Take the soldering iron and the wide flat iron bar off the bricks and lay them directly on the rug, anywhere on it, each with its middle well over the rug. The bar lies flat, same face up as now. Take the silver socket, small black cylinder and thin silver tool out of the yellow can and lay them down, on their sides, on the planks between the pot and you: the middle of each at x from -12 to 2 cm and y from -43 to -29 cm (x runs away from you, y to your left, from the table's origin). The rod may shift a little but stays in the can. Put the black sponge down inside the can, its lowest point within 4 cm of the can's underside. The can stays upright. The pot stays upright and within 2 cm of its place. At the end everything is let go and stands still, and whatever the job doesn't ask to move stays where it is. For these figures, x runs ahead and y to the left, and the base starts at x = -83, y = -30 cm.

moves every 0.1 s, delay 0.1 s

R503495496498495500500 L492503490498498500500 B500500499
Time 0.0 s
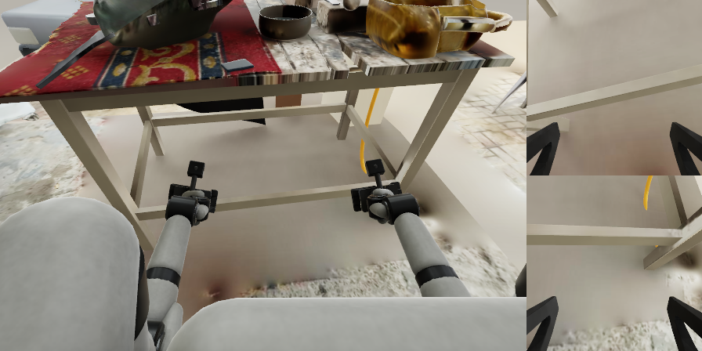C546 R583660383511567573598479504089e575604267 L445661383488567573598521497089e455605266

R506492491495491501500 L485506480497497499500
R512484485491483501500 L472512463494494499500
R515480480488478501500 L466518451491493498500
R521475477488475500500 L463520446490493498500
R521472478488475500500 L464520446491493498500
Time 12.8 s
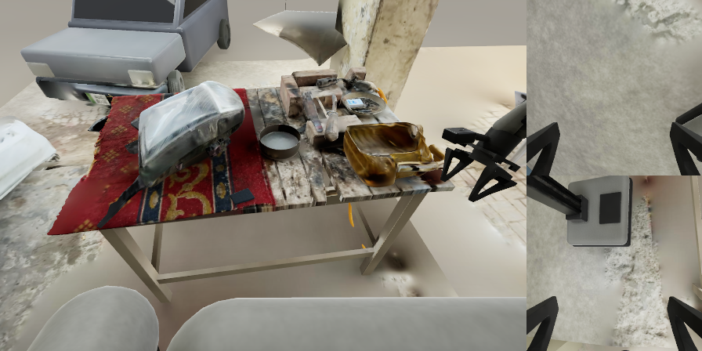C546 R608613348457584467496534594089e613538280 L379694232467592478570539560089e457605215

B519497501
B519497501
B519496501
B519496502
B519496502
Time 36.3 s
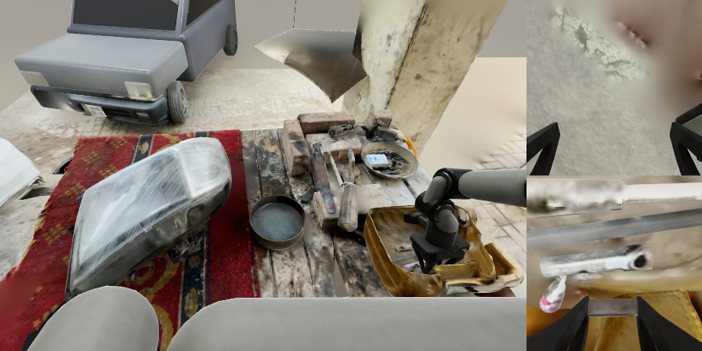C546 R602656319511594467599493514038e600547290 L379692234467592479571539559089e457603216

R478476507509494500490e492458505
R482468513509486505490
R481462519509478510490
R484461513508475511490
R491463506507475510490
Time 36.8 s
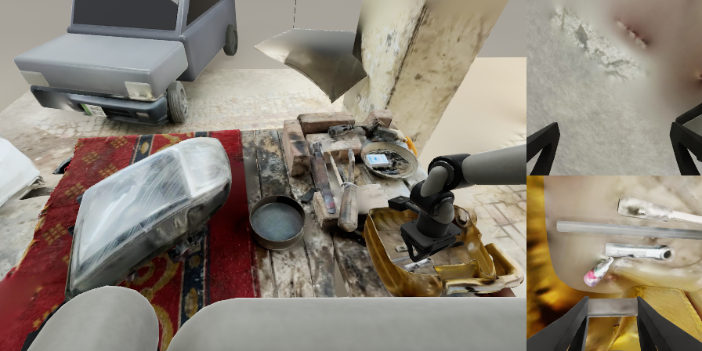C546 R592642323510598484593497538038e600529288 L379692234467592479571539559089e457603216

R484467503507475510490
R474470503507475510490
R453481497505475509490
R437490491505475507490
R428497487504474507490
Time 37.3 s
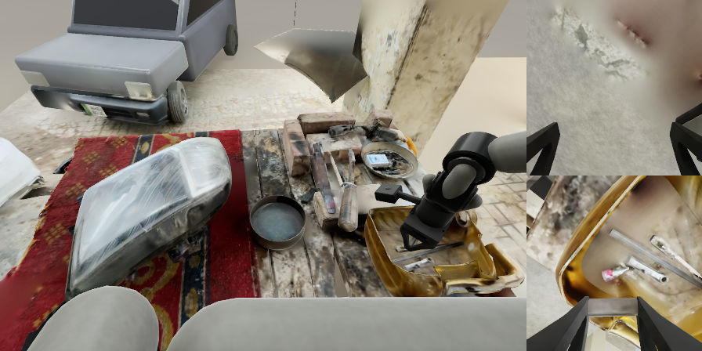C546 R578629322499600498567502575038e602515280 L379692234467592479571539559089e457603216

R429500486504475506490
R432504488505475505490
R431508487505474506490
R431516484502480506490e483533528
R433523482500487505490e481545530
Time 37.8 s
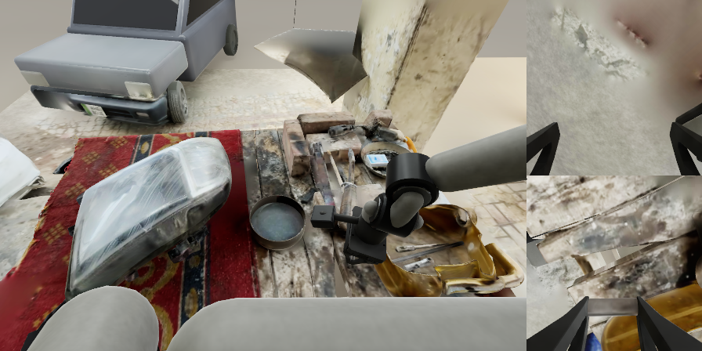C546 R544631316489599503529500596038e595519289 L378692234467592479571539559089e457603216

R434529482500491505490
R435532481499490504490
R444531485499491504490
R449527487500492504490
R464526491500495503490e481539505
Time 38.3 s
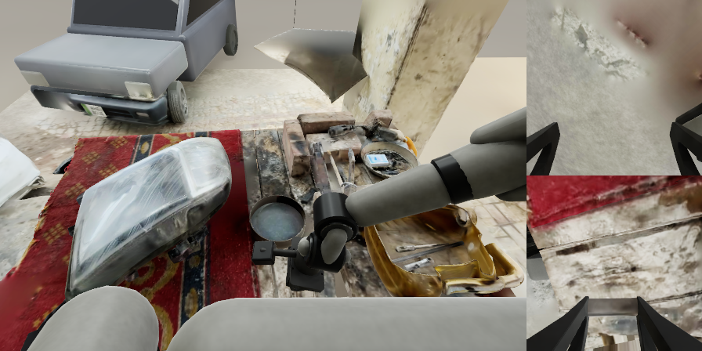C546 R515646308482598501511501599038e582541301 L378692234467592479571539559089e457603216

R474525494500497502490e487537500
R487525495
R495524495
R496516496
R496510497
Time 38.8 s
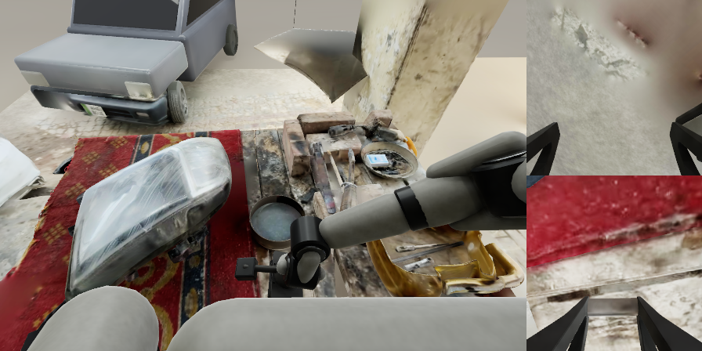C546 R508658308481598502508499600038e576555302 L378692234467592479571539559089e457603216

R496509495
R497509496e501513496
R497505495498500501514e502510496
R498502496498501501514
R498499499499500500512
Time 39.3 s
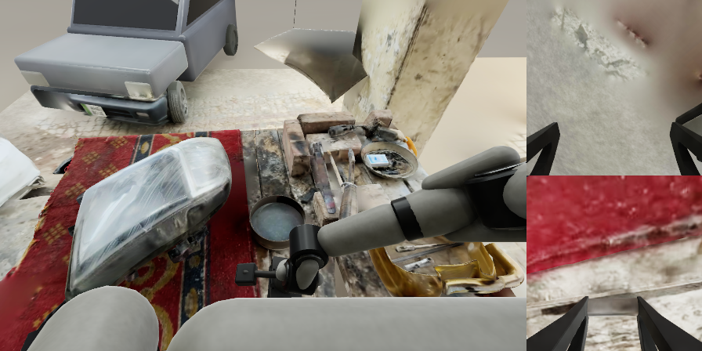C546 R507663307480598502507500600043e576559301 L378692234467592479571539559089e457603216

R498499499
R498499499
R498499499
R498499499
R498499499
R498499499
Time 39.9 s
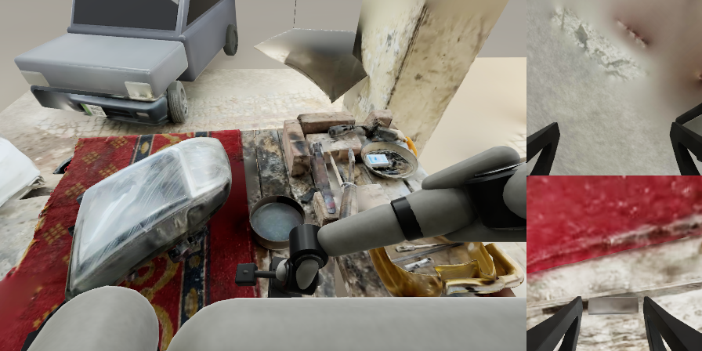C546 R507662307480598501507500600050e576558301 L378692234467592479571539559089e457603216

hold
hold
R500487500
R500474500
R513461509500499501475
R528457518500498501475
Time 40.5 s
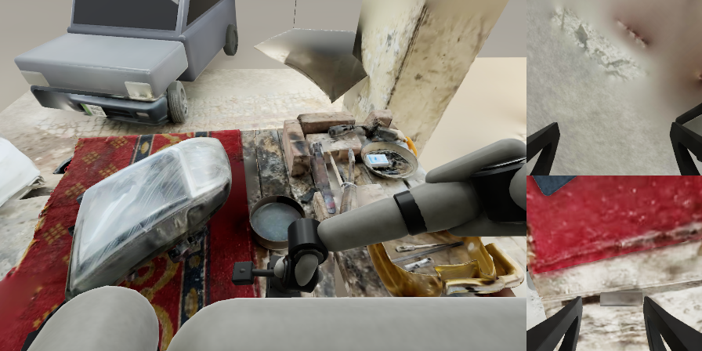C546 R506656305479598498506503600044e578554301 L378692234467592479571539559089e457603216

R547464526498498500487e536449489
R555471528497496500500e536451482
R561475528497496501500
R560474529497496501500
R561477524496496500500
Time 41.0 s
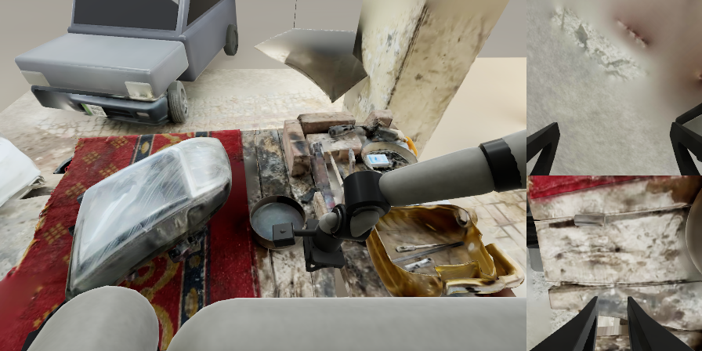C546 R528639317476597491499509600023e593531295 L378692234467592479571539559089e457603216

R562479524497496500500
R565483521497496500500
R566487518496496501500
R567493513496496501500
R567496511497497500500
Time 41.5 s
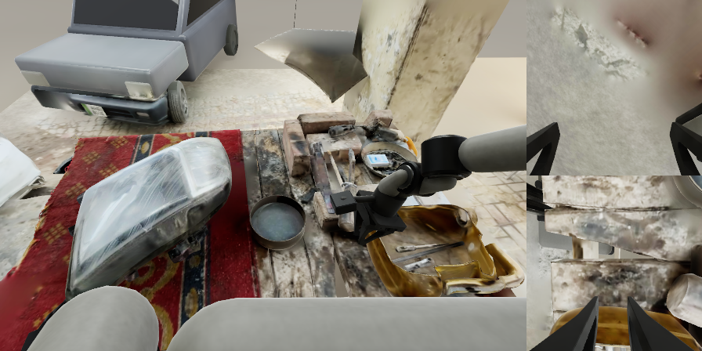C546 R557630327474595481489517598023e602519283 L378692234467592479571539559089e457603216

R566499509497497500500e515506486
R564500509497497501500e513512491
R566506504495497501500
R567510500494496501500
R547527495496497501500
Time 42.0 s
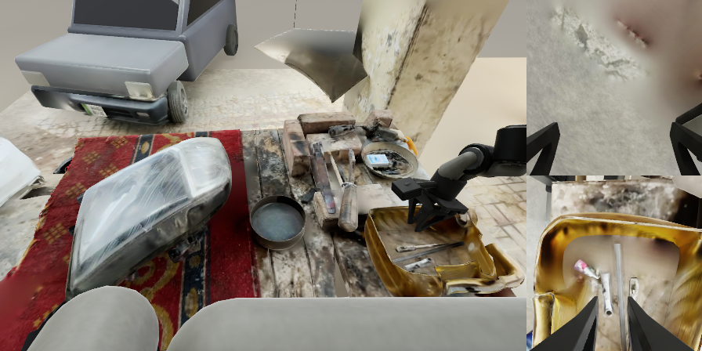C546 R590629333474593474482522596023e606523279 L378692234467592479571539559089e457603216

R529544489
R504550483497498501500
R495546484
R493529494
R496519498
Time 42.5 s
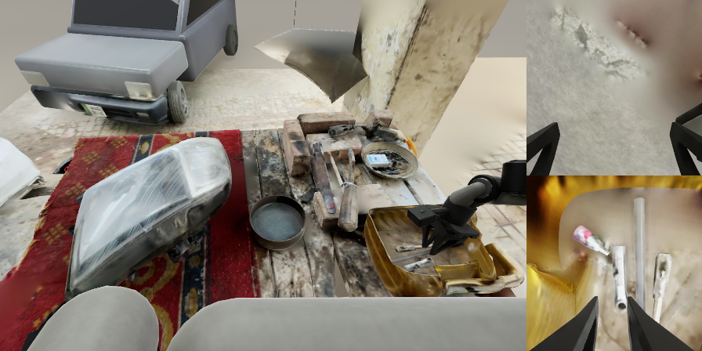C546 R600648328475592469480527594023e606536284 L378692234467592479571539559089e457603216

R499509500
R501503501
Re504501497
Re504501497
R502501497
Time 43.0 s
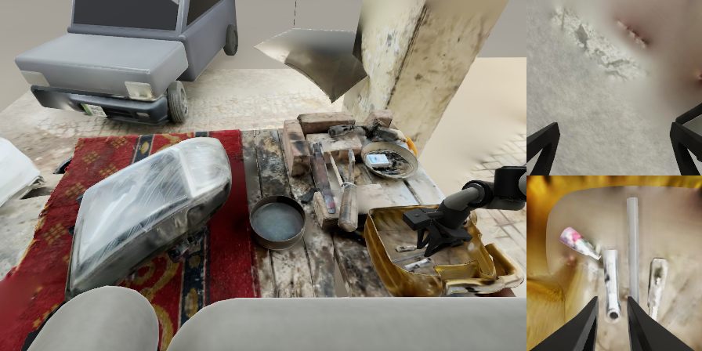C546 R600651329475592470480525595023e606539284 L379692234467592479571539559089e457603216

R503501496
hold
hold
hold
hold
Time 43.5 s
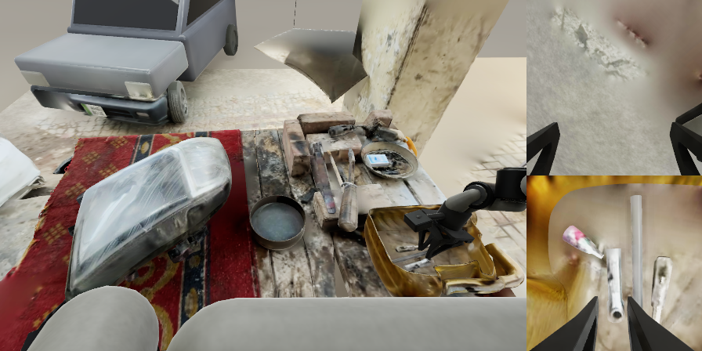C546 R600651328475592470480525595023e606539284 L379692234467592479571539559089e457603216

hold
R500499502
R500499502
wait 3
R499510498502500501500
R498520495503500502500
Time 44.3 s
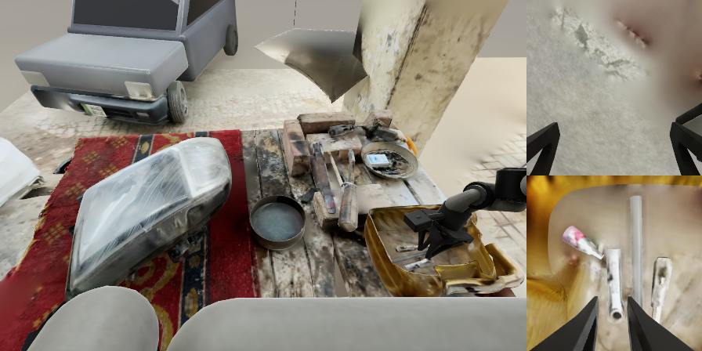C546 R600652328475592471480524595023e606539284 L379692234467592479571539559089e457603216

R498523491
R496519492
R494513498
R495510500
R497506500500500501496
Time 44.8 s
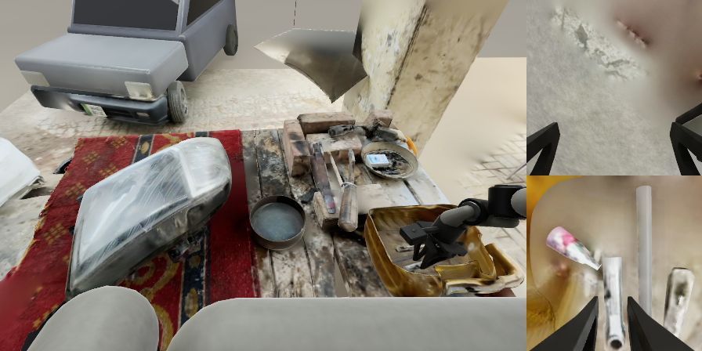C546 R600660325474592472480523595023e605545284 L379692234467592479571539559089e457603216

R498504499
R498501500500500501478
R498499501500499501481
R498499500500499501483
R499499500500500500483
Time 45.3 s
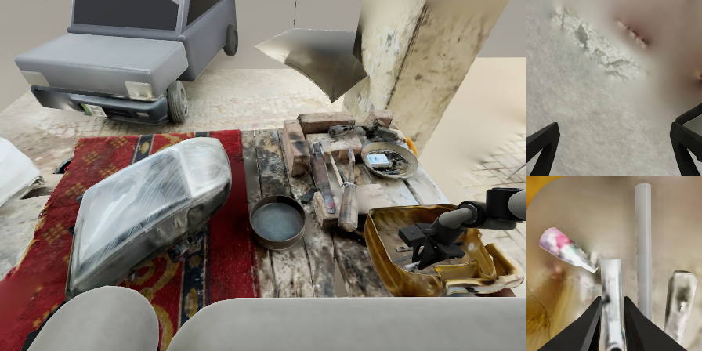C546 R599662325473592472480523595018e605546285 L379692234467592479571539559089e457603216

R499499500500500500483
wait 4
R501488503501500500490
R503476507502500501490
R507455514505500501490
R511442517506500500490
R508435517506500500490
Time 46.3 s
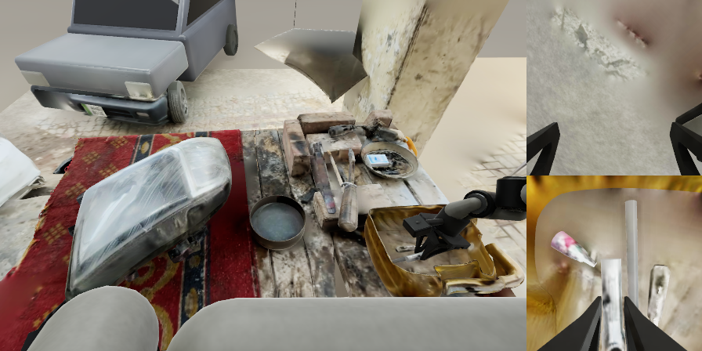C546 R599651329471593477479518596018e607539282 L379692234467592479571539559089e457603216

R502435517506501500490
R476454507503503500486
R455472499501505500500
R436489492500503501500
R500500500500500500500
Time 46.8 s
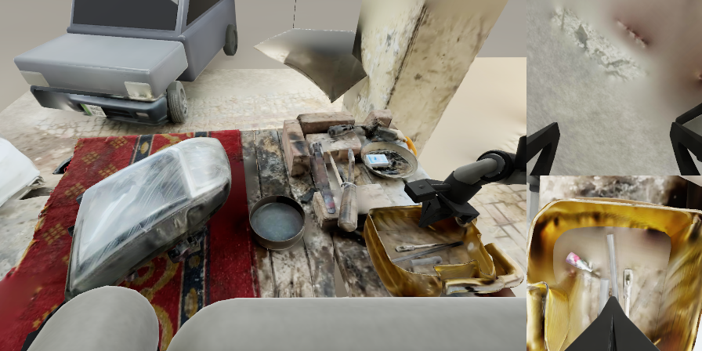C546 R588629333470594484484511598000e610522275 L379692234467592479571539559089e457603216

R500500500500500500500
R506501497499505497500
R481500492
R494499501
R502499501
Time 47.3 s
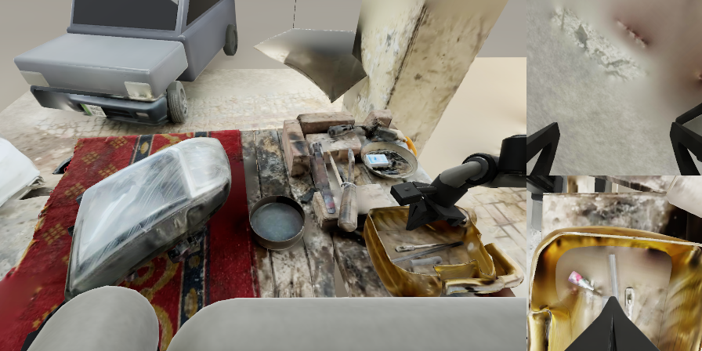C546 R583629332469594484484512598000e609521275 L379692234467592479571539559089e457603216

R502499500
hold
hold
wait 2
R513499502499499499525
R526500503498498498525
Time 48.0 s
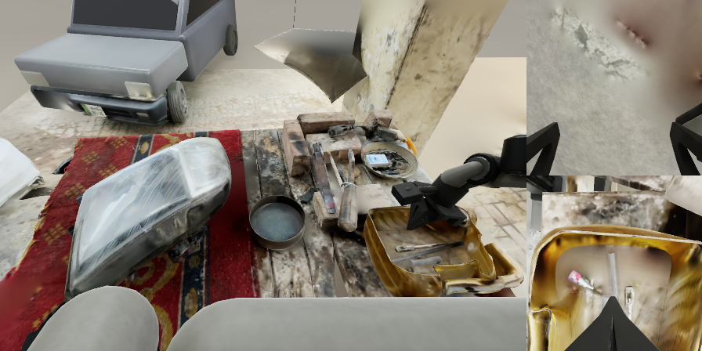C546 R584629332469594484485511598004e609521275 L379692234467592479571539559089e457603216

R548502504496498495519
R559504502494496494500
R553522497494497495500
R538540492495497496500
R512551484494497498500
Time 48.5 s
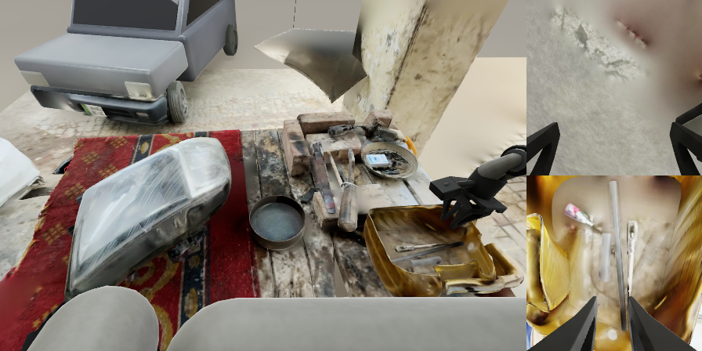C546 R610632336477595481483516597025e609527278 L379692234467592479571539559089e457603216

R495549484496498500500
R490534493
R494522497
R499509500
R500502500
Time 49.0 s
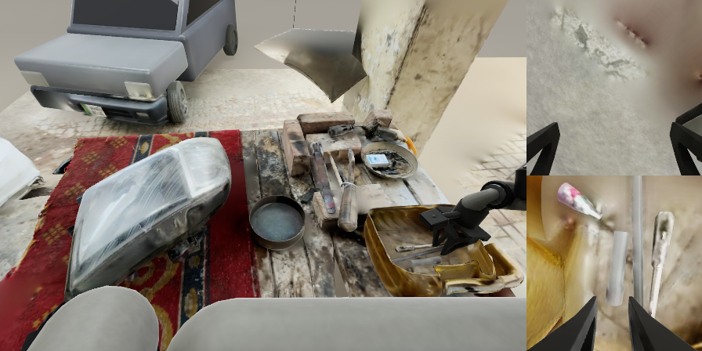C546 R610650330478594475481521596025e607539283 L379692234467592479571539559089e457603216

hold
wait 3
R503501502502499494500
R508502503504499488500
R506511499503499491500
R504519498502500495500
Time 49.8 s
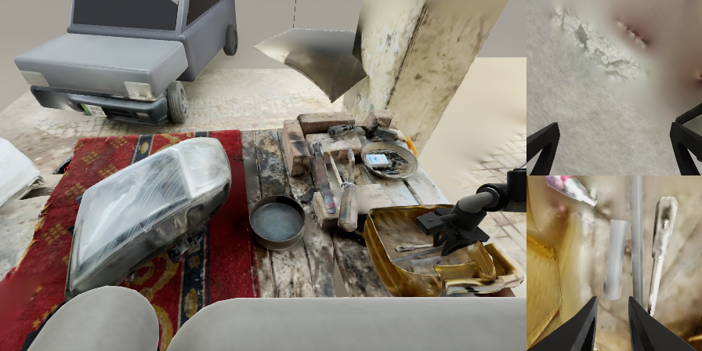C546 R612652331487597479482519597025e607538283 L379692234467592479571539559089e457603216

R504523494
R499522492
R498516495
R499511498
R500506499
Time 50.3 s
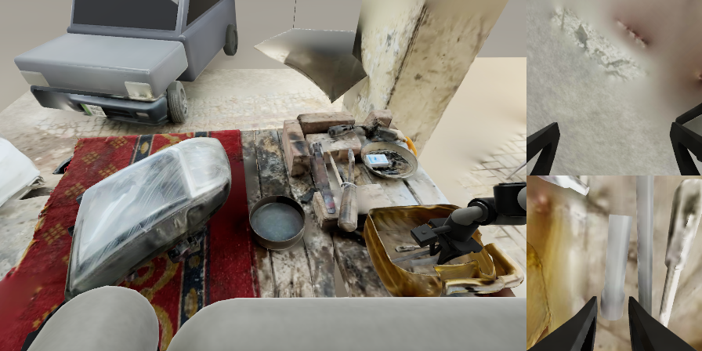C546 R613661329491597480483519597025e605543285 L379692234467592479571539559089e457603216

R500504499
R500501500500500500475
R499500500500500500475
R499500500500500500482
R500500500500500500482
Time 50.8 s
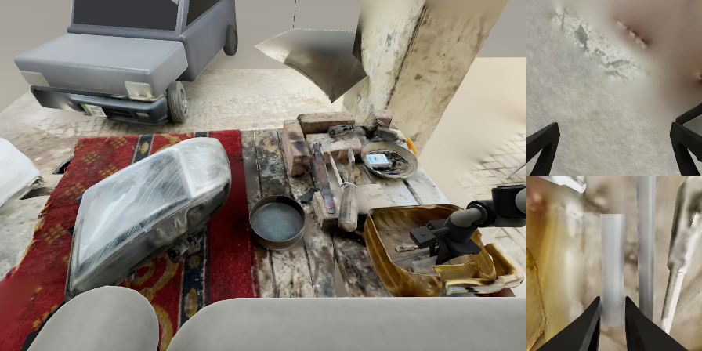C546 R613662329491597480483519597019e605544285 L379692234467592479571539559089e457603216

R500500500500500500482
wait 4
R500487502501500500490
R500474505502500501490
R503452511504500501490
R509437514505501499490
R504431513505501499490
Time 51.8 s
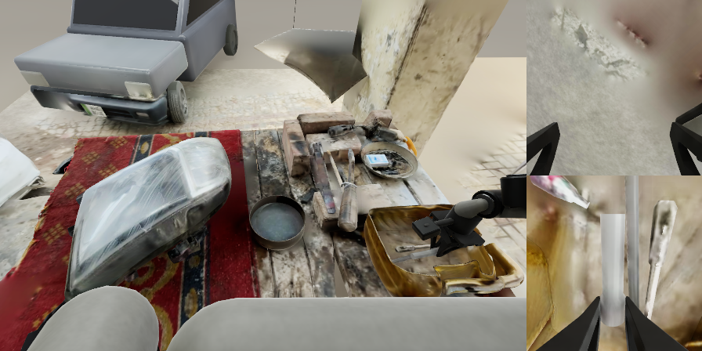C546 R611651331489598484481514597019e607536282 L379692234467592479571539559089e457603216

R495432512505501500490
R469455504502502500490
R450475498500504499490
R435491491498503500490
R434496492499502500490e498497503
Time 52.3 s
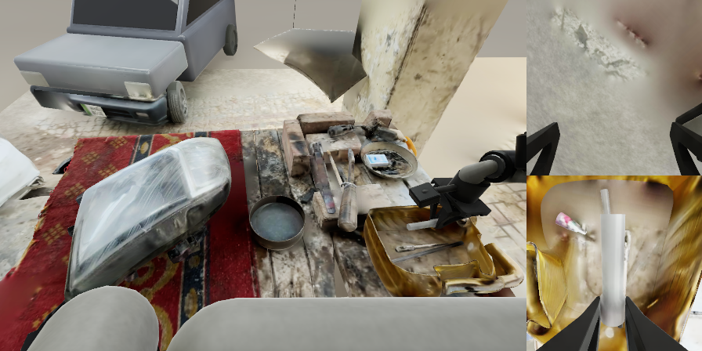C546 R601629335489599490486508599019e609519274 L379692234467592479571539559089e457603216

R435497495501503500490e497502507
R434498495501504501490
R435505490499503501490
R434509488499502501490
R437518481499503500490
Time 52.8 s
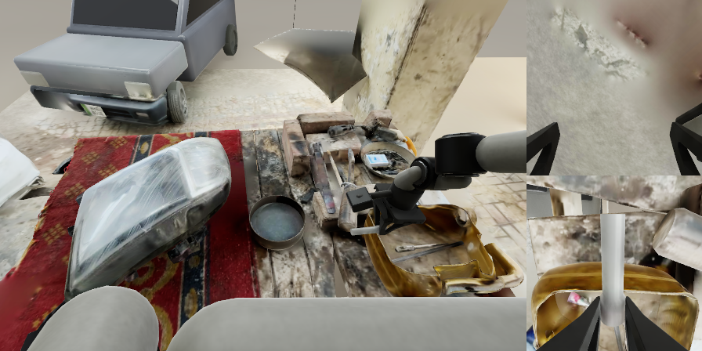C546 R564630331489599490493509599019e605522281 L378692234467592479571539559089e457603216

R439524478499503501490
R444530475499503501490
R449533473499503501490
R457533474499502501490
R464530478499502501490e486544509
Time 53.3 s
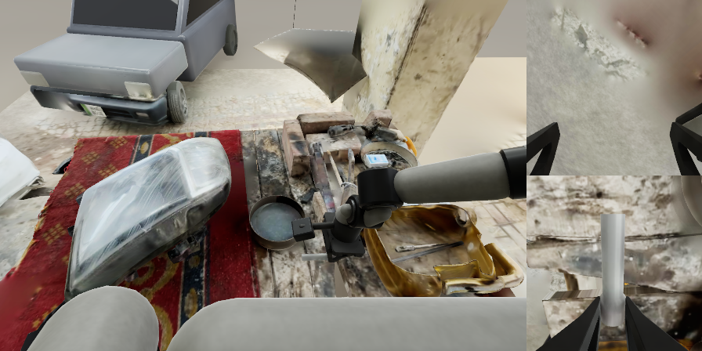C546 R537644320488599491498509600019e597537292 L378692234467592479571539559089e457603216

R478528487e489537504
R487528491
R496525495
R499521499
R499514500
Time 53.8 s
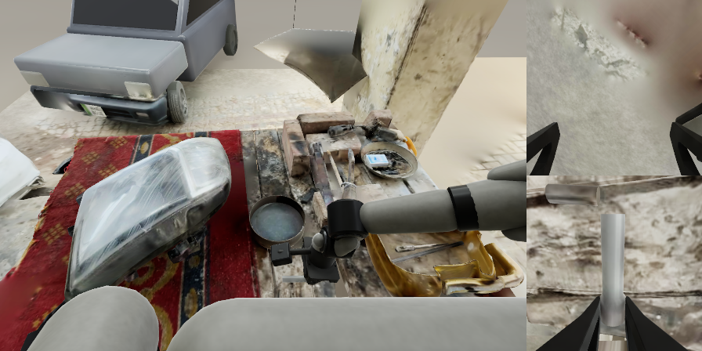C546 R528658315488599490500510600019e591553295 L378692234467592479571539559089e457603216

R500510499
R499507500
R500508501
R500504501500500500514
R500501500500500500513
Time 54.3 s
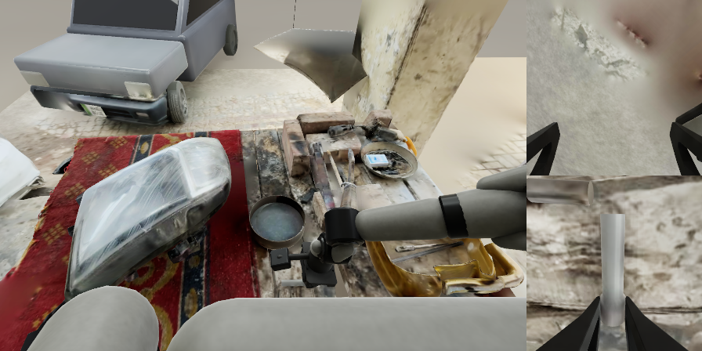C546 R528663314488599490500510600019e590557295 L378692234467592479571539559089e457603216

R500499500500500500512
hold
hold
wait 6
R500487501
R500474501
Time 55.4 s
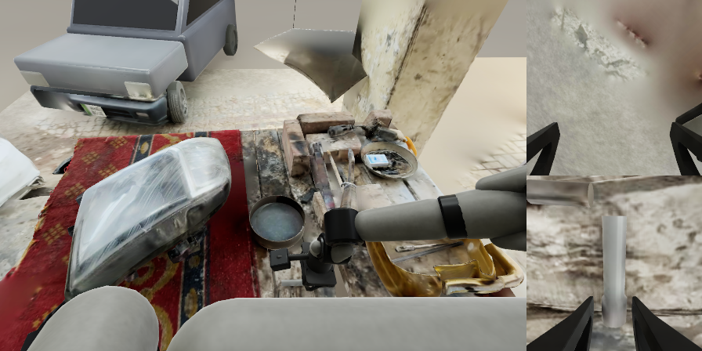C546 R528663314487599490500510600031e590555294 L378692234467592479571539559089e457603216

R510458510500499501494
R522450518500499501494
R538452528500498501500
R544458532499497503500
R552465531500496503500
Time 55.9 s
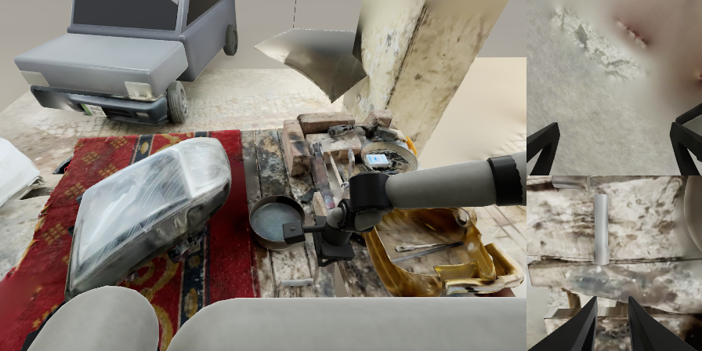C546 R535642322483598490496510599025e598539292 L378692234467592479571539559089e457603216

R557470530500497502500
R562478524499498501500
R564484520499498501500
R568492513499498501500
R569497509499498501500e516499480
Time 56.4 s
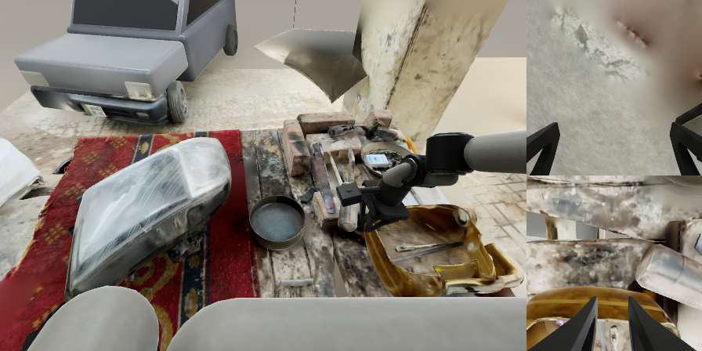C546 R563630336479597490489508599025e606525281 L378692234467592479571539559089e457603216

R569501506498498501500e514504484
R568506501497498502500
R554525497497499501500
R538542495
R510549490497499501500
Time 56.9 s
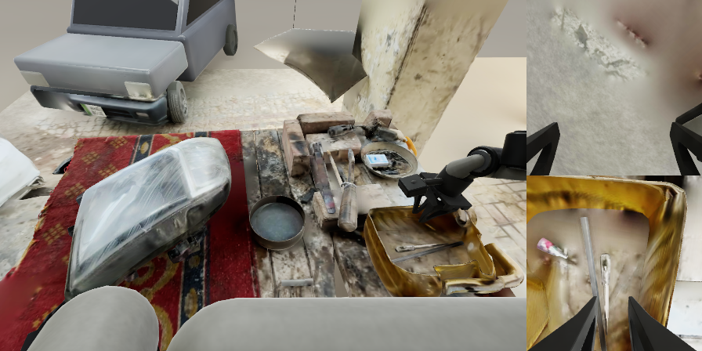C546 R596634342478597490486507599025e611528276 L378692234467592479571539559089e457603216

R492547490498498502500
R489532496
R493522498
R498510499
R500503500
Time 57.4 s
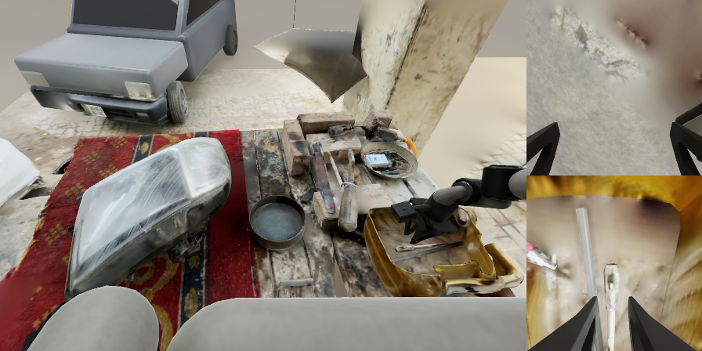C546 R595651338476596487484509598025e609540281 L379692234467592479571539559089e457603216

hold
hold
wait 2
R500509497504501501500
R501517495508501501500
R502521491505500501500
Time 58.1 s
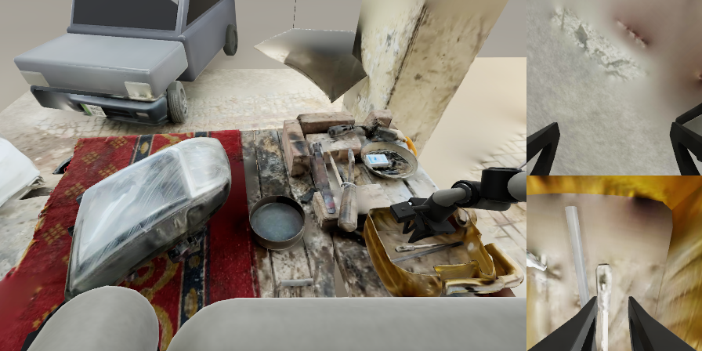C546 R595653340476597493485503599025e609541281 L379692234467592479571539559089e457603216

R501520491
R499515496
R497510500
R496508501
R498508501
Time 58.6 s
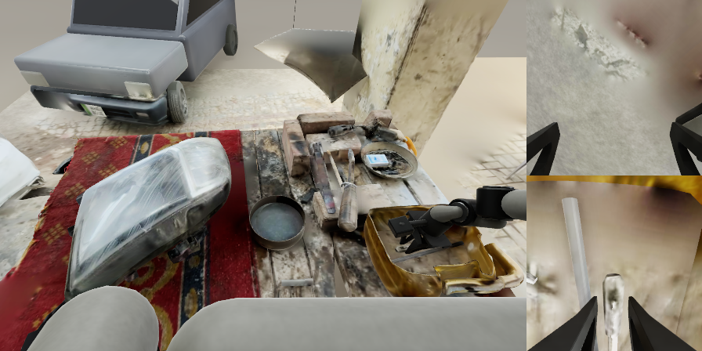C546 R595661337475597495485501599025e608546281 L379692234467592479571539559089e457603216

R499506498500500500494
R499503499500500500494
R500500500501500500478
R500499500501500500482
R500499499500500500485
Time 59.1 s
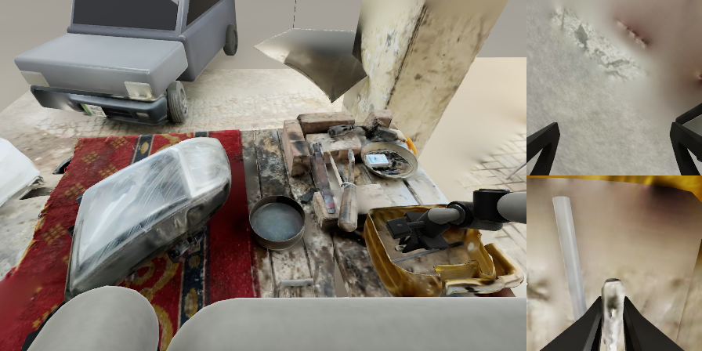C546 R595663338475597496485500599016e608547281 L379692234467592479571539559089e457603216

R501500498499500500485
R501500499499500500485
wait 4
R499486499
R499472500
R499450502
R502436505
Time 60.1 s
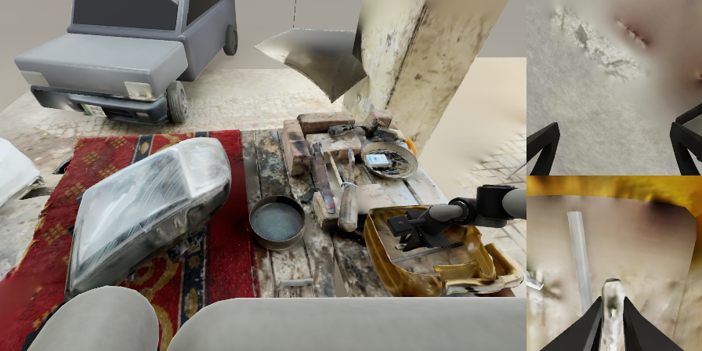C546 R593656336474596495485501599016e609542279 L379692234467592479571539559089e457603216

R496431505
R490432504
R465453498501502499490
R447473496501503499490
R432490493500502501490
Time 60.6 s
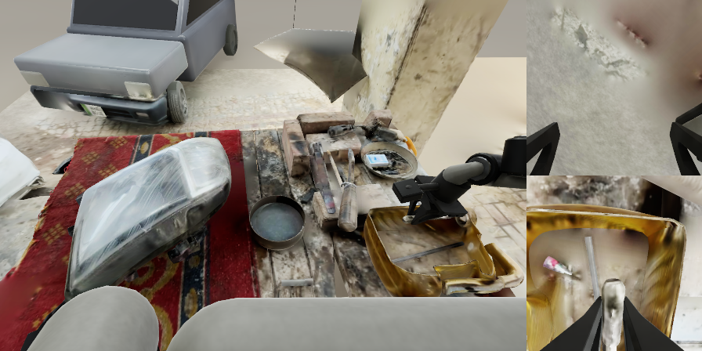C546 R584628337476597496488501599016e612523272 L378692234467592479571539559089e457603216

R429496495501502501490e494508514
R430497497501502500490e492513519
R429498496501502501490
R429502494501502501490
R428503494501502501490
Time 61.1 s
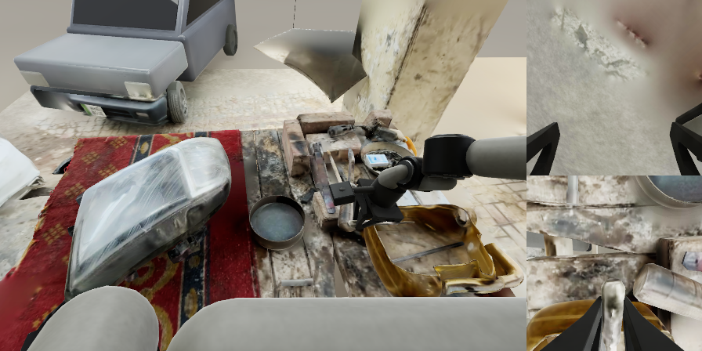C546 R550627333476597497493502600016e608528280 L378692234467592479571539559089e457603216

R430512491501502501490
R432519488501502501490
R440533482500502501490
R445540481500502501490
R458540483500503501490
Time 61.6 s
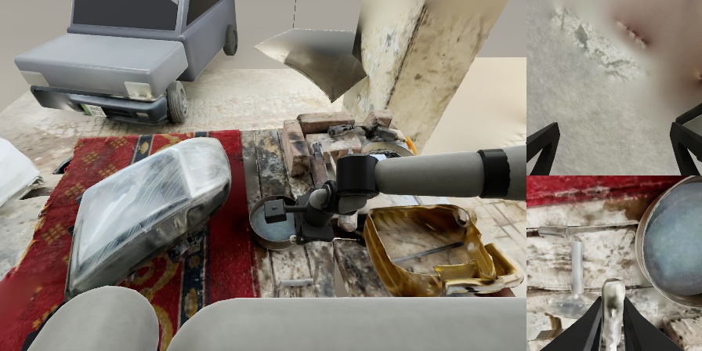C546 R519638328475597499497501600016e595545294 L378692234467592479571539559089e457603216

R464536485500503501490e475547502
R476531491e480536499
R484529495
R493525498
R497522500
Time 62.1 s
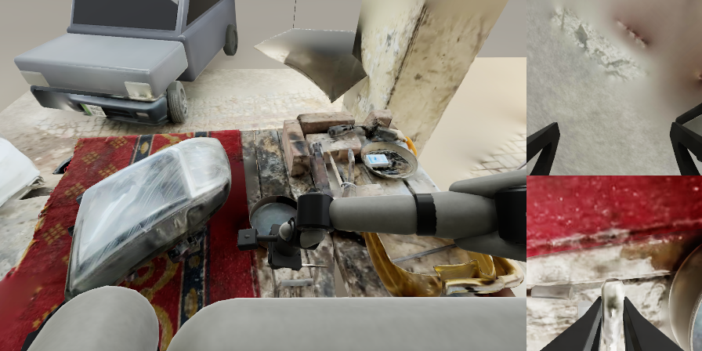C546 R506655323474597499501502600016e584564296 L378692234467592479571539559089e457603216

R498516498
R498511499
R498508500
R499507500
R499504500501500500514
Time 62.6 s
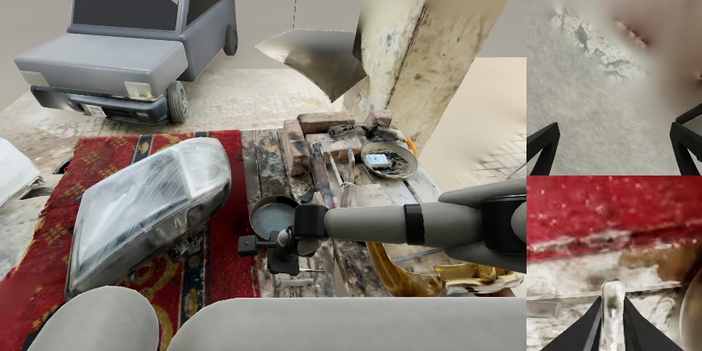C546 R506662323474597499501502600016e582568295 L378692234467592479571539559089e457603216

R499501500501500500513
R498500501501500500511
hold
hold
hold
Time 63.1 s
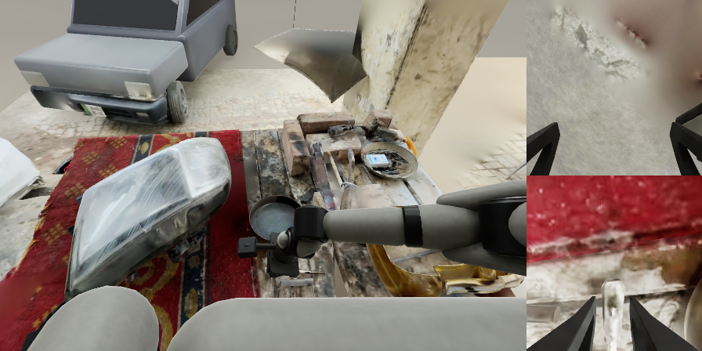C546 R505663322474597499501502600027e582569295 L378692234467592479571539559089e457603216

hold
hold
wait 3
R501487499
R501474499
R491459492501496500540
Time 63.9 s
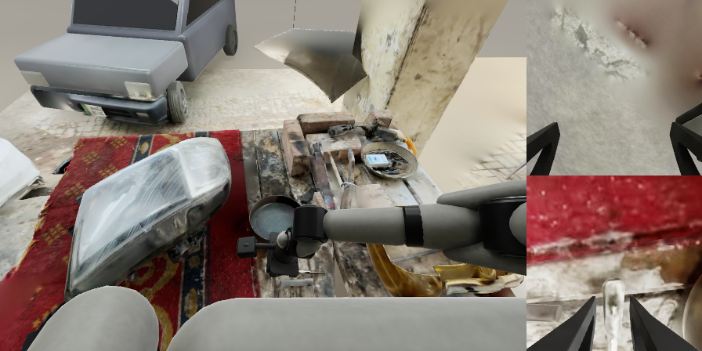C546 R505660322474597499501501600027e581568295 L378692234467592479571539559089e457603216

R483454487501492499540
R467467471500486500531
R455482462500482500512
R451489454498480500500
R451488457499481501500
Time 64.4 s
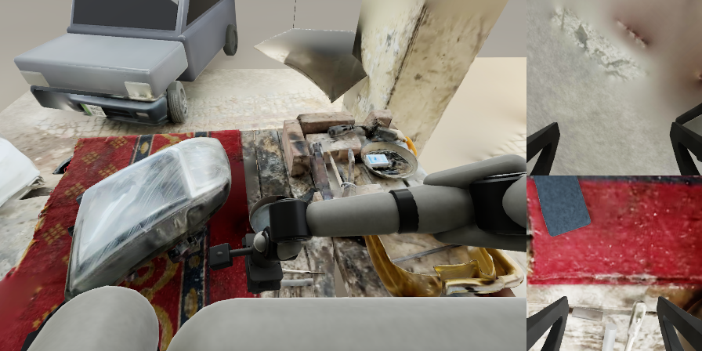C546 R491646309476597495480500598072e576562300 L378692234467592479571539559089e457603216

R461494470500485500500
R470503475499488499500
R484510486499494499500
R493514494
R499510496
